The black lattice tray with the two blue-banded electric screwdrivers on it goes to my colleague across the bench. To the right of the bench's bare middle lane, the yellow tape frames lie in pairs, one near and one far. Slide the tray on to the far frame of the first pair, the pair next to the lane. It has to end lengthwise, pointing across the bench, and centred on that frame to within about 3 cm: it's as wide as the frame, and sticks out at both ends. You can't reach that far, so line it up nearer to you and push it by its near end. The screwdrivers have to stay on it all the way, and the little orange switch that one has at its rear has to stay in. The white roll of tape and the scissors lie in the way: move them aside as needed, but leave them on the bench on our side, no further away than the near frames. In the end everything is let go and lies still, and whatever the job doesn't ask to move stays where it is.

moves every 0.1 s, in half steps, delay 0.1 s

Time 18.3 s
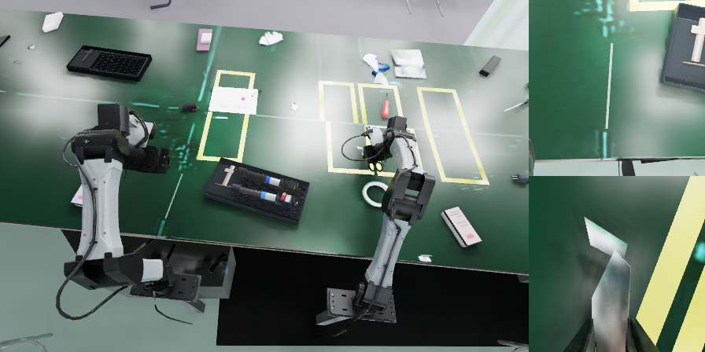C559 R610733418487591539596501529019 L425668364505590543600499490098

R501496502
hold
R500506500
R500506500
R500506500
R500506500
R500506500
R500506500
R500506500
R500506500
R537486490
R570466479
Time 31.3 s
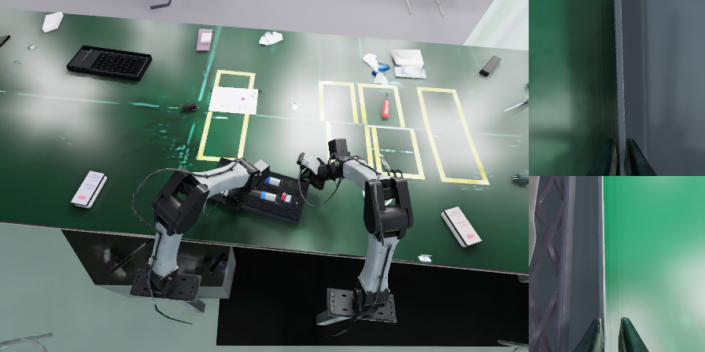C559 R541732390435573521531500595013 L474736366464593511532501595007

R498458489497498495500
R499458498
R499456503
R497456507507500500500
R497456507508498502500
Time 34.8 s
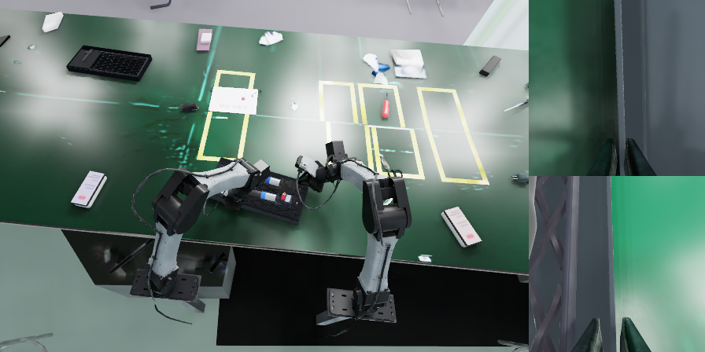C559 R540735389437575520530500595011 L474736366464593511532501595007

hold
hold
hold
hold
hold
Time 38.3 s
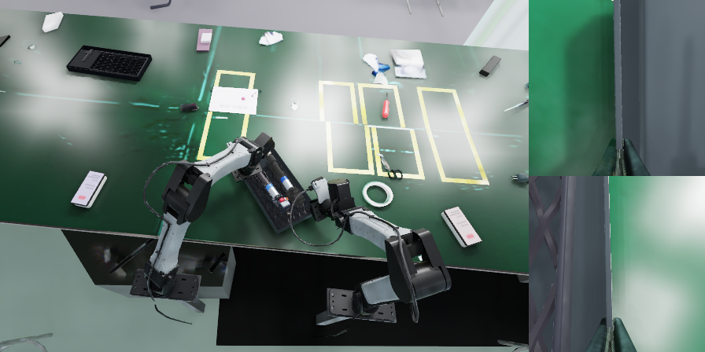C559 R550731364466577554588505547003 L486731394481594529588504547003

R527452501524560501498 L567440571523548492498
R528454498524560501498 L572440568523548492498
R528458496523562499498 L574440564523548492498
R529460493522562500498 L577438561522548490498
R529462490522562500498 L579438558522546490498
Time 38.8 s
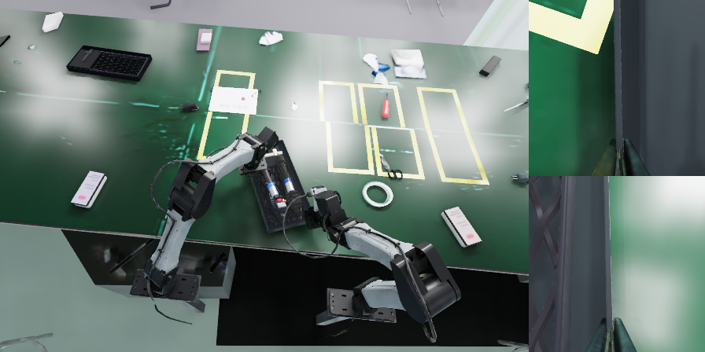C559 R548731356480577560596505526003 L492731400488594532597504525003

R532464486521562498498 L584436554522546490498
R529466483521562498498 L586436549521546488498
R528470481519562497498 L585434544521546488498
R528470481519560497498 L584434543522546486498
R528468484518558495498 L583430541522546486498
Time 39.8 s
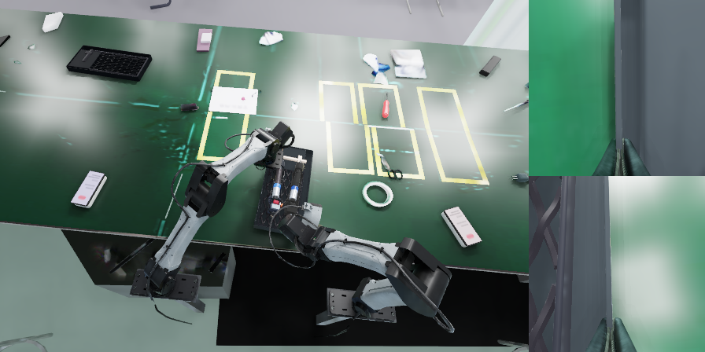C559 R541731342509578562598504480003 L511731406503594533598504479003

R518472488517544489498 L587426521519542482498
R514470493517536486498 L583422524520536479498
R511470498517528486498 L580420523522530478498
R515470504517520486498 L573418526523522477498
R516470506516514487498 L566418526523516477498
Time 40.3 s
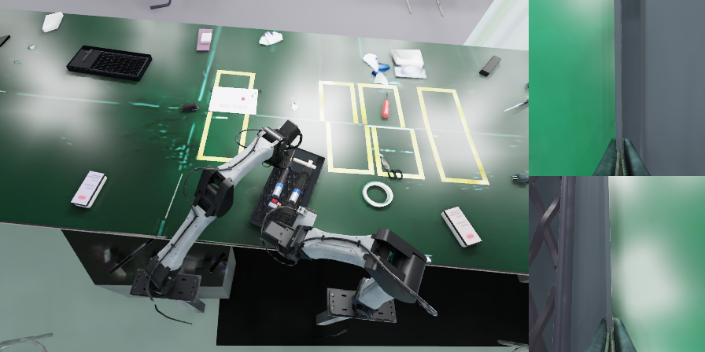C559 R537731339522578559592504461003 L520731408510594532592504461003

R520470508516508487498 L556420523522510476498
R521470510516504487498 L552420523520508477498
R521470510516502487498 L547420524520506477498
R522470512516502487498 L546420525520506477498
R522470512514502488498 L544422523522504476498
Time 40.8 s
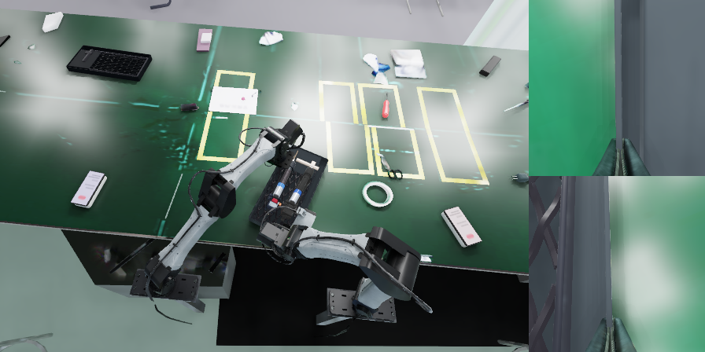C559 R536731338524577559590504457003 L522731408511594532590504457003

R522470512514502488498 L544422523522504476498
R520482508511502488498 L539444519518504481498
R514492510511500491498 L530460516514504486498
R508508509508500494498 L515488512509504492498
R504524507507498496498 L507514507505502497498
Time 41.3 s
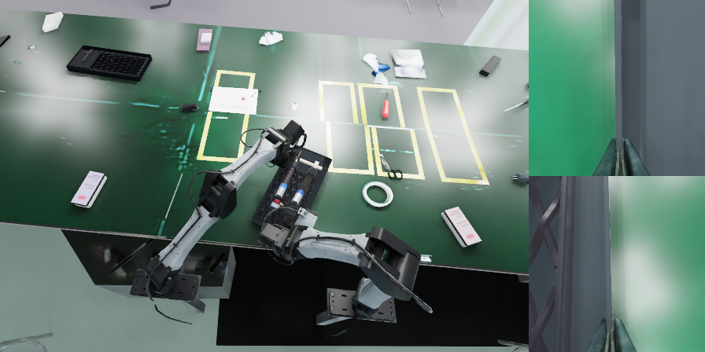C559 R539730338528576558590500456003 L525731407515594532590500456003

R505530504505498497498 L502526503502502499498
R502530503 L496532498501502502498
R503516505506498498514 L496514501503502501514
R504508507506498498507 L496508501504502502514
R502504506 L497506502502502503511
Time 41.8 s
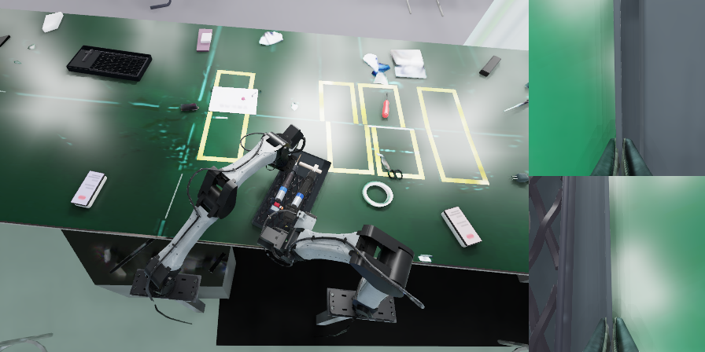C559 R539735337529576558590499457009 L525735407516593532590499456010

R501506504 L498518497
R501506504 L493536493494500506500
R499508503 L492542491493498507500
R499508503 L492542491493498507500
R499506503 L485494481498498504500
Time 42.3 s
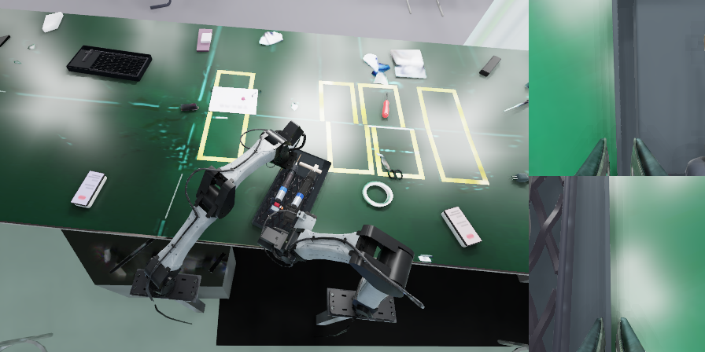C559 R540735338529575559591498458009 L526731408519592534589499455015

R497502502 L479448468504496502500
L452418443509490499508
L435388425516486494508
L423388417519482492513
L425396427523478487509
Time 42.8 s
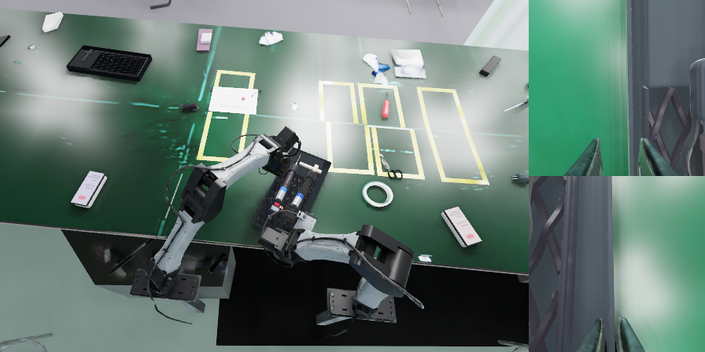C559 R539736338528575560591500458009 L517724395515593533590502456024

L424414430521476488513
L419430426519474492508
L418434425517474493512
L417434423517474493509
L433446444514478496508
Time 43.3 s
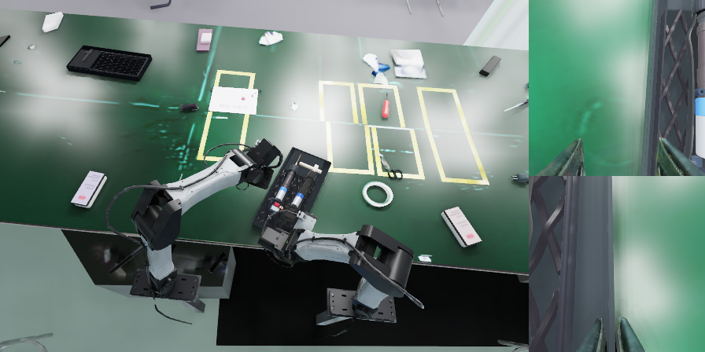C559 R539736338528575560591500458009 L501708376516589543594501465044

L448462462511480498500
L468486485506486501500
L477508494501488504500
L483512499499490506500
L486506500499492503500
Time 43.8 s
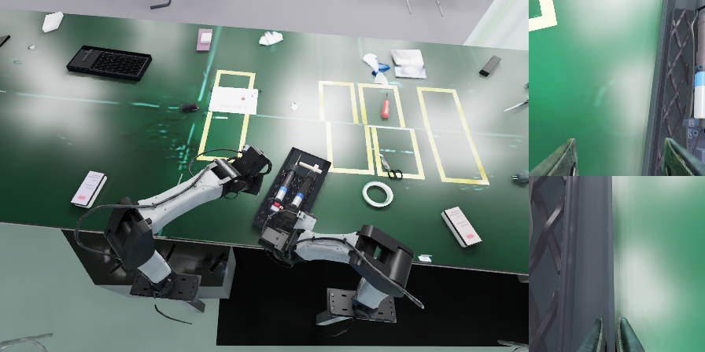C559 R539736338528575560591500458009 L495701370516585550596499471049

L487506502499494503500
L487506502501494504500
L488504501501494504500
L491502501
L494502502
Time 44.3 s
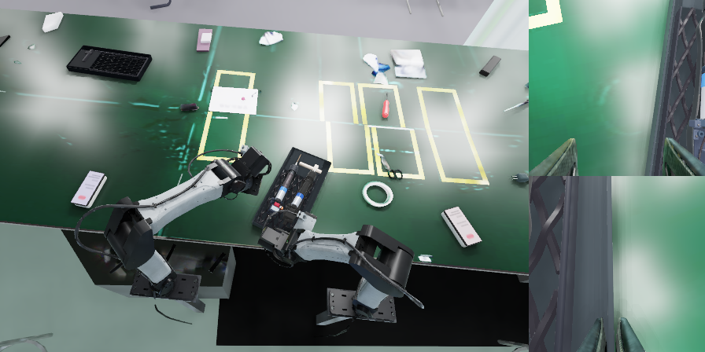C559 R539736338529575560591500458009 L494701370514585550596500473049

hold
hold
hold
hold
R500502500500500500491
R500502500500502500491
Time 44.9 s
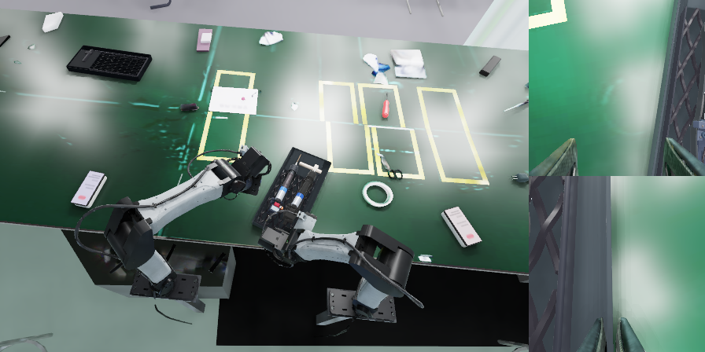C559 R539736338529575560590499457006 L493701370513585550597501474049

R499482506499502503500
R498462511499500503500
R499440520503502505500
R500418529507504507498
R508418545515510512498
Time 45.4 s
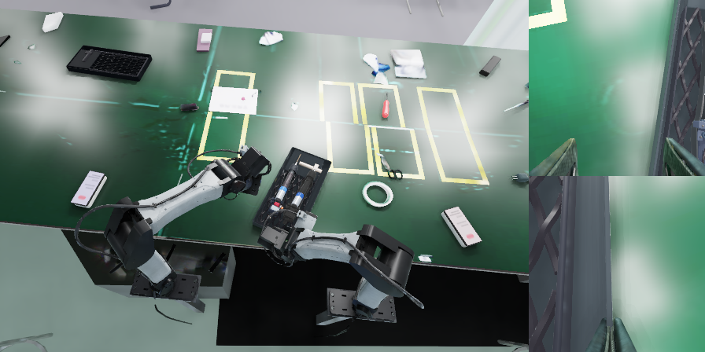C559 R540734338530575559590497457003 L493701370513585550597501474049

R514424560523514513498
R521434578527516515498
R522436591530516516497
R524432600532516519497
R523430603535516520497
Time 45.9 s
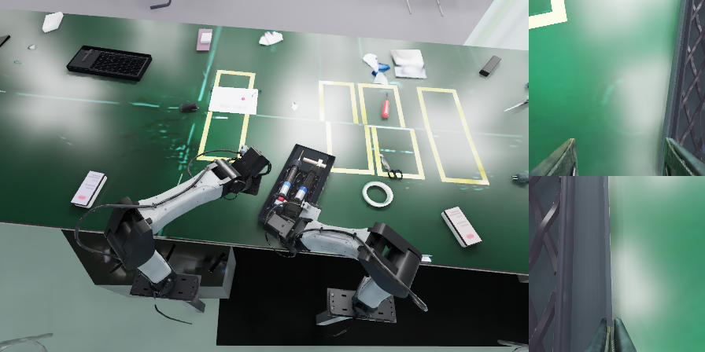C559 R545731343533577555590492457003 L493701370513585550597501474049

R521428606538514520498
R517424609541512521497
R518422613542512520498
R519418615545512520498
R520416619545512520498
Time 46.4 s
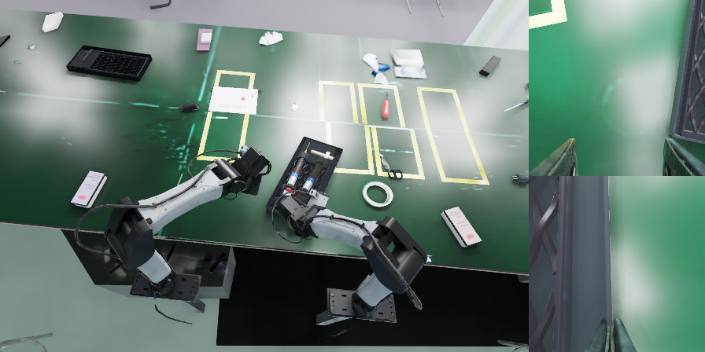C559 R552732353534578552589491456003 L493701370513585550597501474049

R520412624547510519497
R520410626549510520498
R519406632551510519497
R519404636553510518498
R518402642553510518497
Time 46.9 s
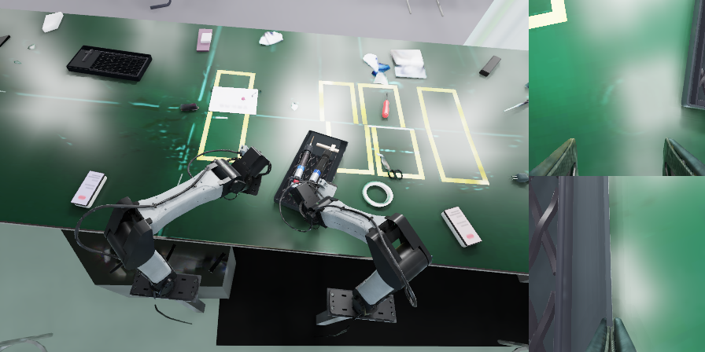C559 R560732362533580551590491457003 L493701370513585550597501474049

R520398648556510518498
R521396650557510517498
R524394650557508517498
R525390652559508516497
R527386655560508515498
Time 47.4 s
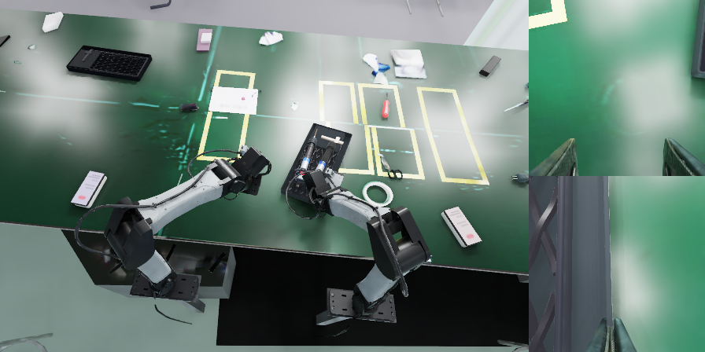C559 R566732372531581550590491458003 L493701370513585550597501474049

R530384656560508515498
R531380657562506514498
R535378660564506513498
R536374661564504513497
R539370662565504512498
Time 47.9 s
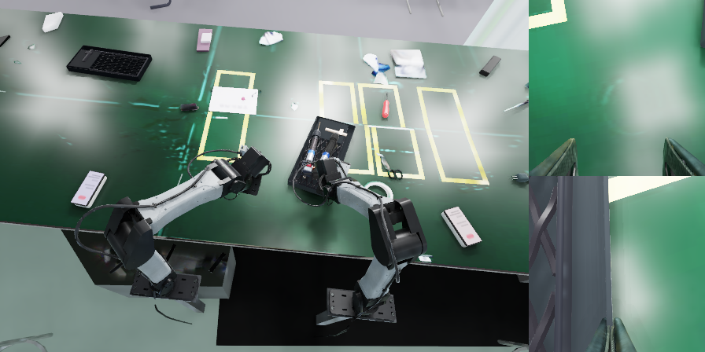C559 R573732382529581550592491461003 L493701370513585550597501474049

R540368664566504509498
R541364662566504509498
R543362664568502508497
R545358665568502508498
R548356665569502507498
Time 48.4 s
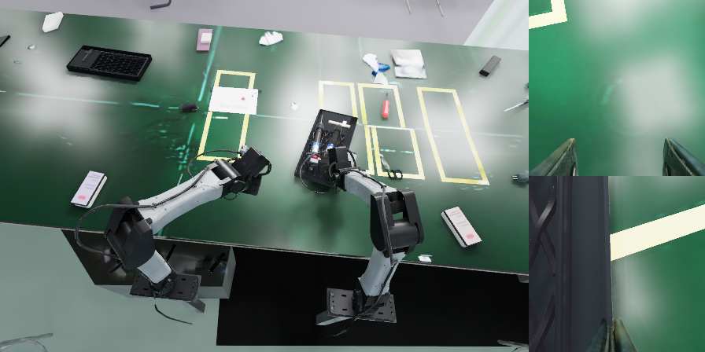C559 R581732393527582550593492464003 L493701370513585550597501474049

R551354666569500507498
R551350666568500505498
R552348665570498504497
R552344665570498504498
R555342661569498502498
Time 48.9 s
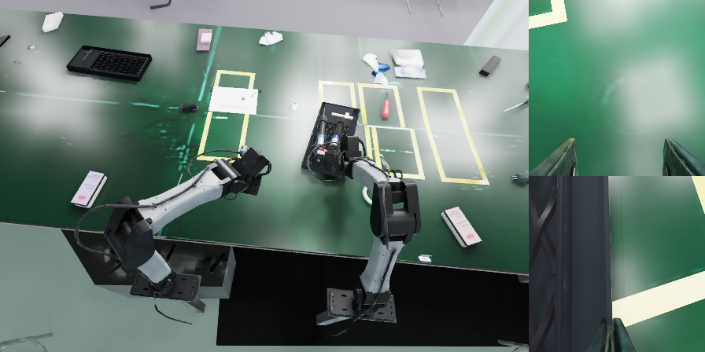C559 R589732405524582552595493468003 L493701370513585550597501474049

R556338662569498502498
R557336661569496502498
R556334660569496502497
R558332659570494501498
R557330657569494499498
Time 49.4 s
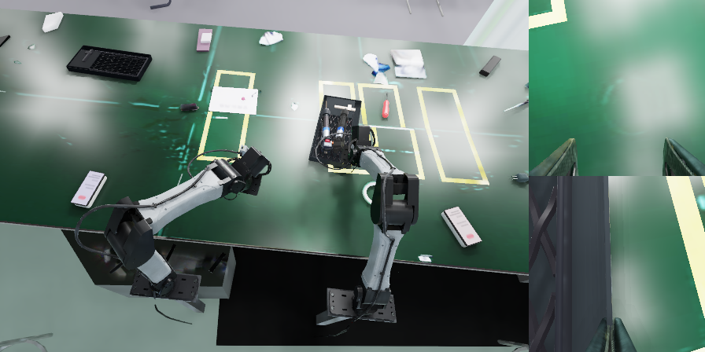C559 R597732417521582553596493474003 L493701370513585550597501474049

R557328657569494499498
R557326657569492499497
R557324657569492499498
R556324655569490499498
R555320654569490499497
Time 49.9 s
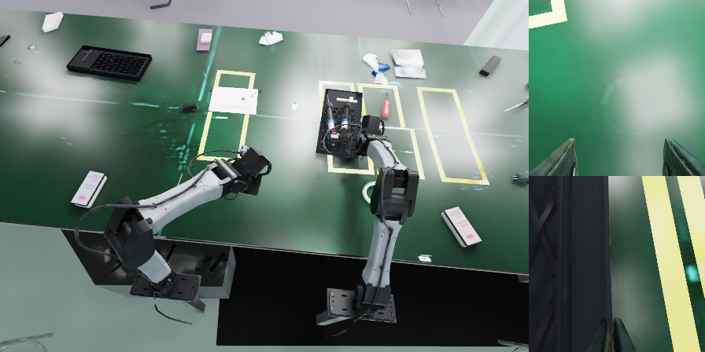C559 R605733429517583554598493480003 L493701370513585550597501474049

R539318652568486500498
R525316652569480502498
R512330629567484503498
R502342604565488504498
R494372581558492504498
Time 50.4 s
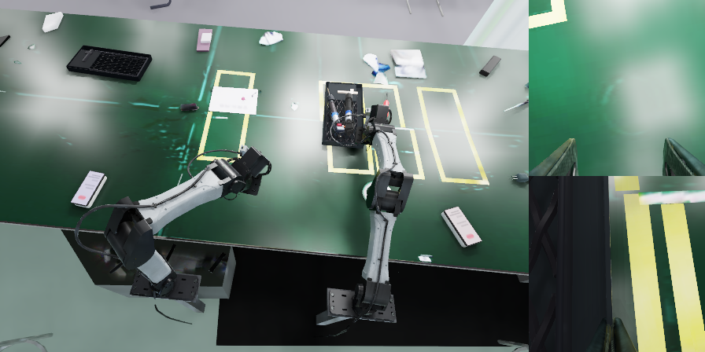C559 R611733442513582556599494486003 L493701370513585550597501474049

R492400575554492505498
R487438559545490506498
R483468543537488504498
R480480528528488498497
R475502512517486501497
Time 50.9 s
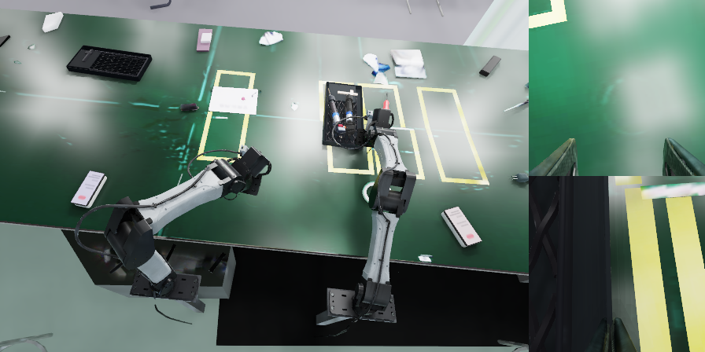C559 R612735442509580559599500486003 L493701370513585550597501474049

R475500512513486501514
R476500514510486501507
R476498514508486502500
R477488520511488502500
R479488519511490502500
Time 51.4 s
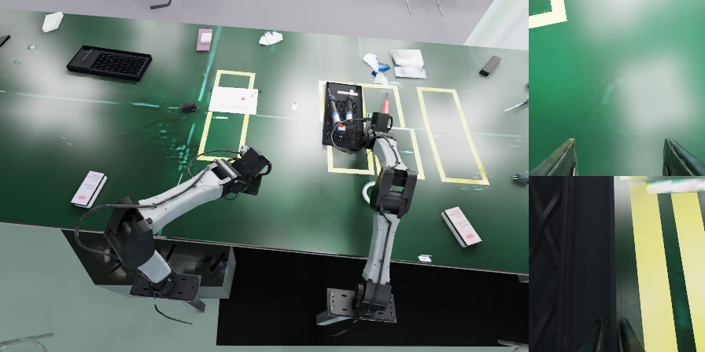C559 R611737441509579561599499487009 L493701370513585550597501474049

R479488519511490502500
R482488517511492502500
R483486514521492503500
R483482511533492502500
R483480507539492500500
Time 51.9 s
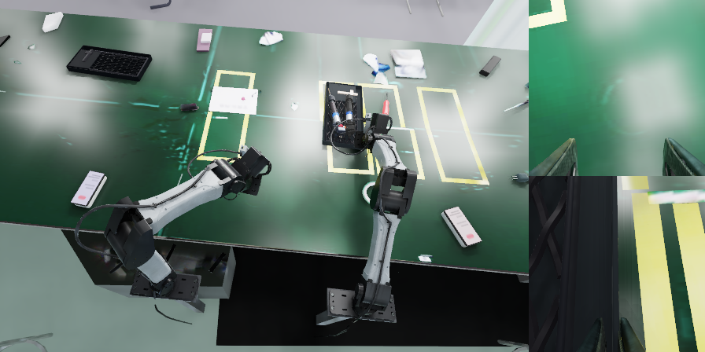C559 R611737443509574566599498488009 L493701370513585550597501474049

R482482505542492501500
R483486504540492499500
R482488502540492499500
R482494502527492501500
R483500499514492503500
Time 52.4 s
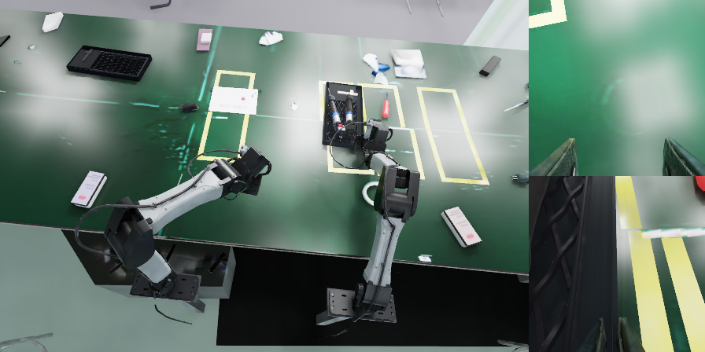C559 R611734443511553584599498488009 L493701370513585550597501474049

R483504499503492505500
R483506499501494504500
R482508498498494504500
R483506499498494504500
R483506499498494504500
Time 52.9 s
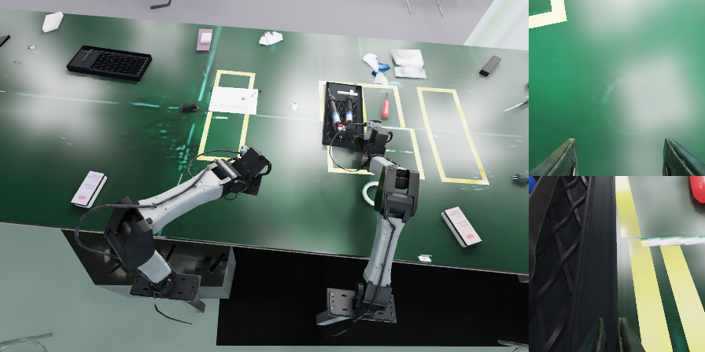C559 R611733443511549586599498488009 L493701370513585550597501474049

R483506499498494504500
R484508498498494504500
R484508498498494504500
R484506498498494504500
R484506498498494504500
R484506498498494504500
R486506497498496504500
R486506497
R487506499
R487506499
R487506499
R487506499
R487506499
R487506499
R494504499488500503500
R500500500479506504500
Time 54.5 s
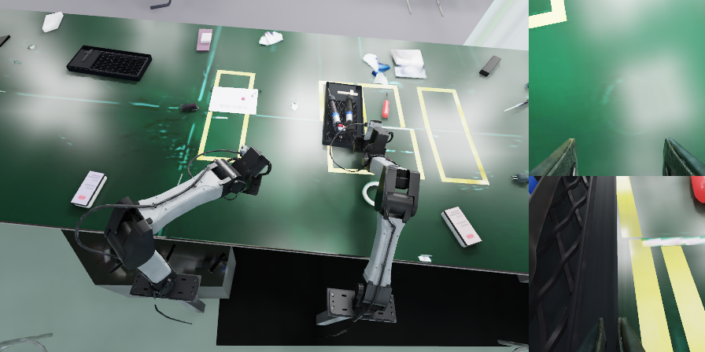C559 R611733443510549586599499489009 L493701370513585550597501474049

R500500500479506504500
R500502500485506503500
R502502499491506501490
R503502501494506499490
R498500501494504499500
